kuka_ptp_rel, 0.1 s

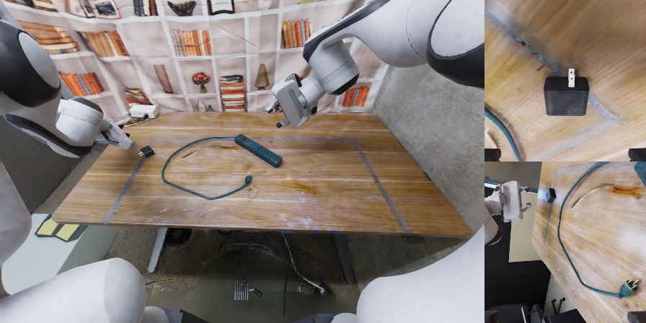R joints -18 32 22 -98 43 101 7, 594 -90 248, -31 79 -53, 20 -49 -85, 78. L joints 28 39 1 -100 -55 135 -21, 628 513 114, 41 -42 -81, 70 71 -2, 77. Camera 15 4 628, 69 3 -73, 3 -100 -2

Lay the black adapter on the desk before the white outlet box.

END
